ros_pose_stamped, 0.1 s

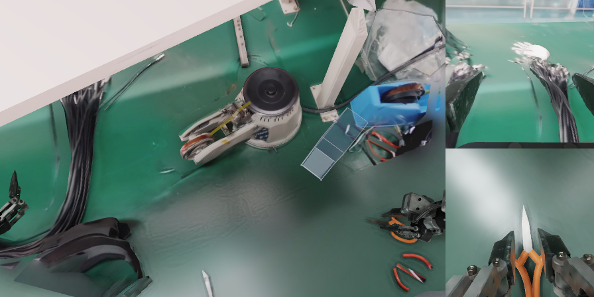R 202 -375 25, 31 43 -85, 82 -58 0, 26. L 540 335 236, 93 -26 -28, -27 -96 2, 88. Camera 116 46 1174, 31 -13 -94, -38 -92 0
right_pose: {position: {x: 0.2021, y: -0.3755, z: 0.0246}, orientation: {x: -0.853, y: -0.443, z: -0.246, w: 0.126}}
right_gripper: {position: 0.0256}
left_pose: {position: {x: 0.5399, y: 0.3348, z: 0.2360}, orientation: {x: 0.792, y: -0.101, z: 0.595, w: 0.089}}
left_gripper: {position: 0.0882}

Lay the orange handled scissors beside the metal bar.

right_pose: {position: {x: 0.2021, y: -0.3756, z: 0.0190}, orientation: {x: -0.854, y: -0.440, z: -0.246, w: 0.128}}
right_gripper: {position: 0.0277}
